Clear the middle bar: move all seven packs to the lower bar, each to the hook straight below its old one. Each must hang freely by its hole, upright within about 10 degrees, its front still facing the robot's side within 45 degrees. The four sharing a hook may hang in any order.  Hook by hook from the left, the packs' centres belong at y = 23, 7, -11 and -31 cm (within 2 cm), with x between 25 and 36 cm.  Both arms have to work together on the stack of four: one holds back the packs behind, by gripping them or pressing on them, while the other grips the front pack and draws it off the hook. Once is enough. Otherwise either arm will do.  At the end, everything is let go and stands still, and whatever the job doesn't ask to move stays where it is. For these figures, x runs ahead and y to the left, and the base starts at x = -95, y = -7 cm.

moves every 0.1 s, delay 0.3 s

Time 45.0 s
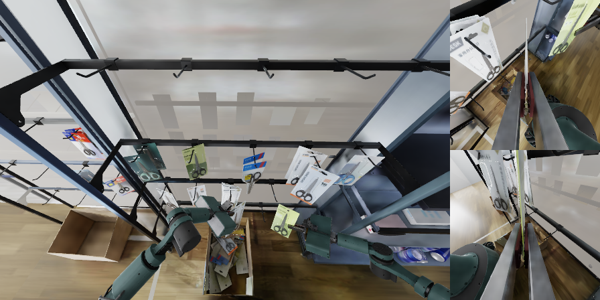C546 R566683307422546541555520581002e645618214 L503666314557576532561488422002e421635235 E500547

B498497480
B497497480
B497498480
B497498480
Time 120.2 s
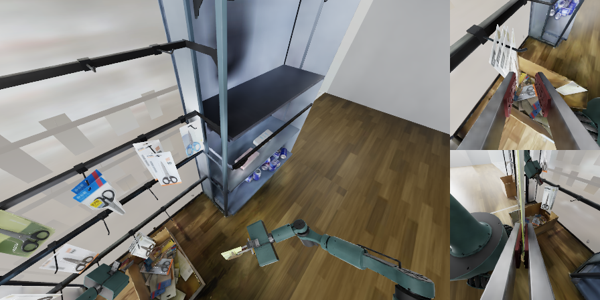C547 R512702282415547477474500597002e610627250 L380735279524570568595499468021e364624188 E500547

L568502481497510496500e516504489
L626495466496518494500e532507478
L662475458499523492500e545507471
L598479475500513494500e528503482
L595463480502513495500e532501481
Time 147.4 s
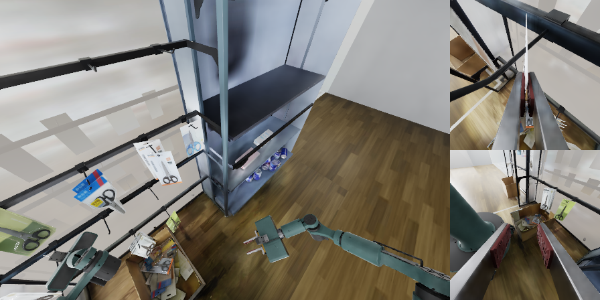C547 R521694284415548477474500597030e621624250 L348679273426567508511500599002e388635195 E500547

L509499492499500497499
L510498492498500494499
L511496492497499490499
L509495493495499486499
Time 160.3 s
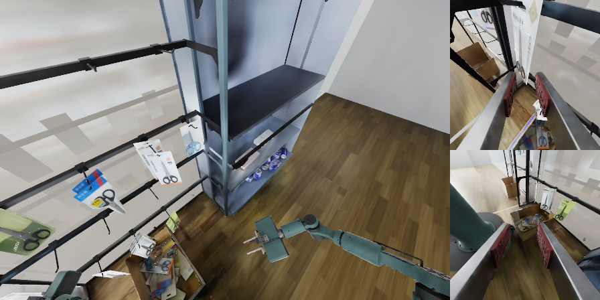C547 R521694284415548477474500597030e621623250 L342681245416555506505498600021e356621188 E500547

L499495497e497497499
L500499500
hold
hold
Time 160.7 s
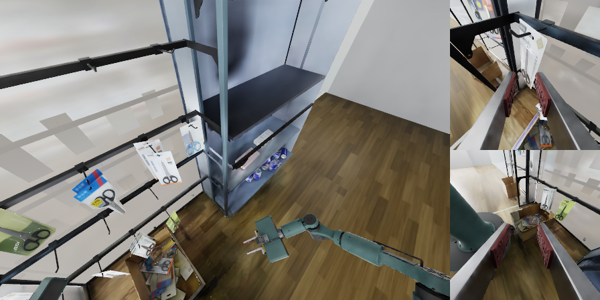C547 R521694284415548477474500597030e621623250 L341673241416555506507500600021e352616186 E500547

hold
L496501503499500499500
L492501507499499498500
L491500508500498498500
L491501508500498498500
L491501509500498498500
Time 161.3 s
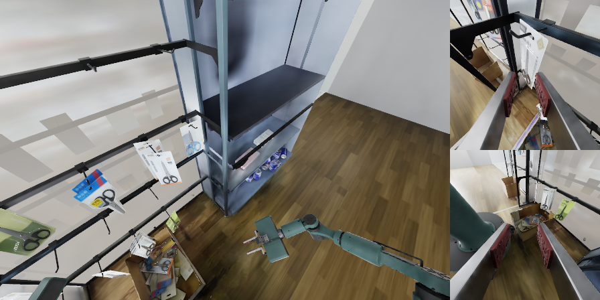C547 R521694284415548477474500597030e621623250 L340673241417555505507501600021e351616186 E500547

L491501508500498498500
L490501508500498498500
L490501509500498498500
L491502507
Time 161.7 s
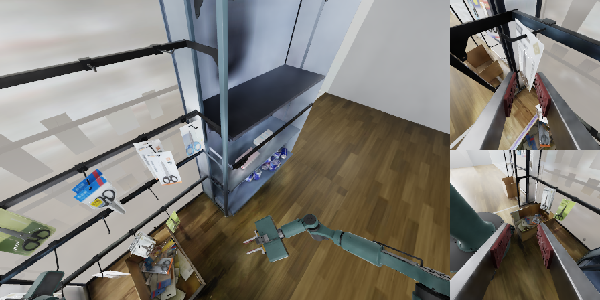C547 R521694284415548477474500597030e621623250 L336673244419558502503501600021e349615188 E500547

L491503505500499499500
L494502502
L494503501
L493505500
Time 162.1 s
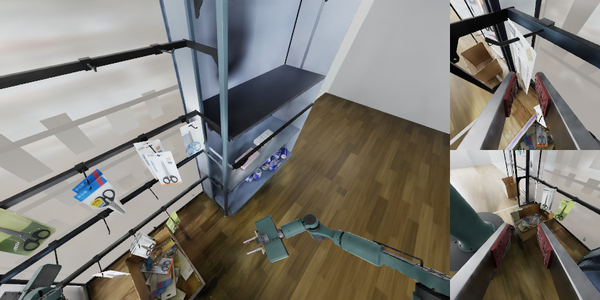C547 R521694284415548477474500597030e621623250 L333674247420560501501501600021e347614190 E500547

L494504500
L495503500
L494503500
L494503500
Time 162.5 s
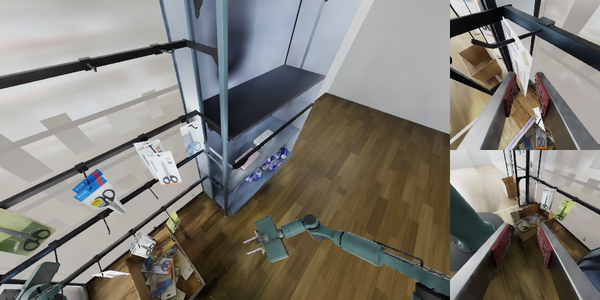C547 R521694284415548477474500597030e621623250 L330675249420560500501500600021e346613190 E500547

L496503501
L497502499
L497501497
L497501496
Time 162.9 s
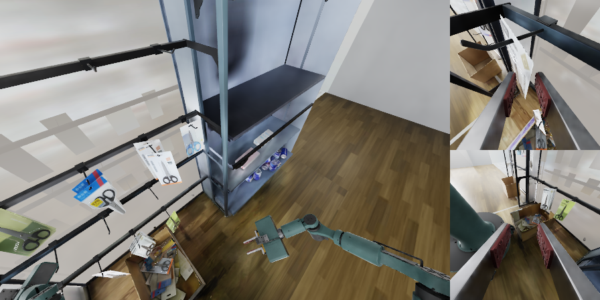C547 R521694284415548477474500597030e621623250 L327677249420560500501500600021e345612190 E500547

L498501497
L498501497
L498500497
L499500498
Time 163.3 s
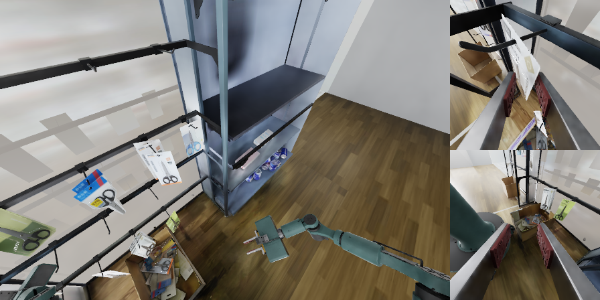C547 R521694284415548477474500597030e621623250 L326677247420560500501500600021e345611189 E500547

L499501498
L499501498
L499500498
L499500499
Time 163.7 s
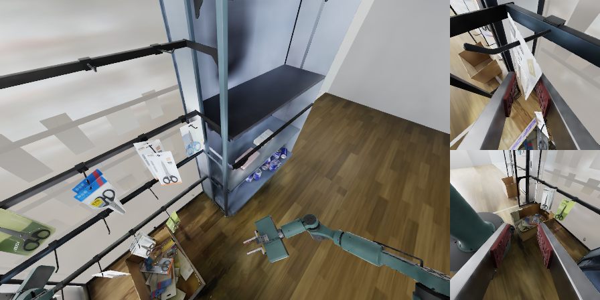C547 R521694284415548477474500597030e621623250 L325677246420560500501500600021e344610188 E500547

L498500499
L498501498
L499501498
L499500498
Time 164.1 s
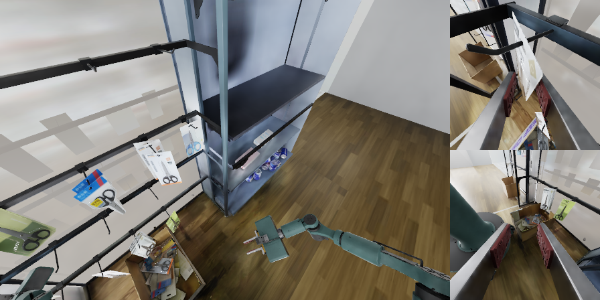C547 R521694284415548477474500597030e621623250 L325678246420560500501501600021e344610188 E500547

L499500498
L498501498
L499501498
L500500499500500500479
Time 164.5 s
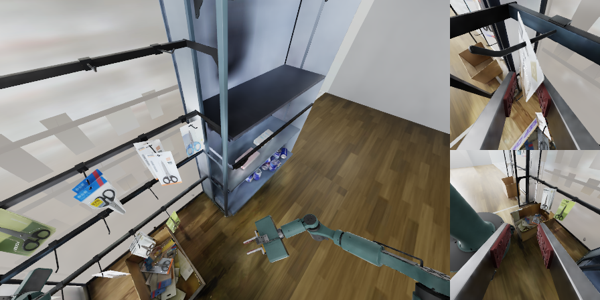C547 R521694284415548477474500597030e621623250 L324678245420560500501501600021e344609187 E500547

L500500500500500500479
L500500500500500500492
hold
hold
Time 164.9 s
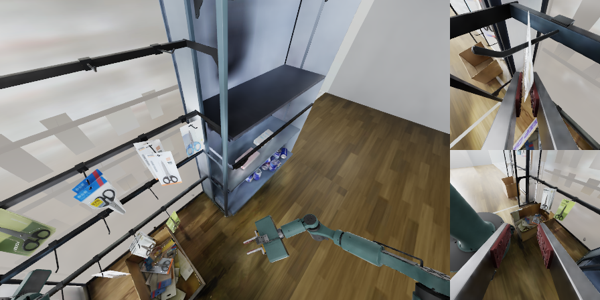C547 R521694284415548477474500597030e621623250 L324678244420560500501501600005e344609186 E500547

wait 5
L504498496499505497499
L507497492498509493499
L507497491498509494499
L507496492497506490499
L507495492496504486499
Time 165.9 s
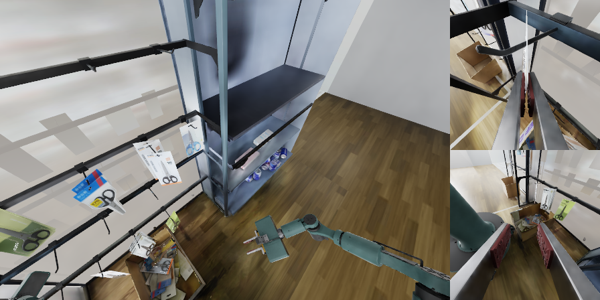C547 R521694284415548477474500597030e621623250 L325678243423563504505501600002e342605185 E500547

L506495492495502485499
L505494493495500484499
L506494495495499484499
L506494494495500485499
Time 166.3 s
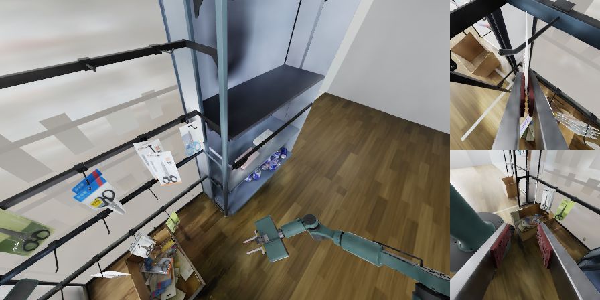C547 R521694284415548477474500597030e621623250 L328676240435575506513503599002e336594180 E500547

L506493494498500492499
L506493492
L507493492
L506492492
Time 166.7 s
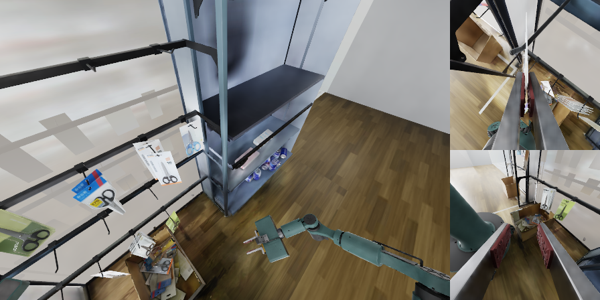C547 R521694284415548477474500597030e621623250 L330673238452588501514507599002e334584176 E500547

L506492492
L507492492
L507492493
L507493492
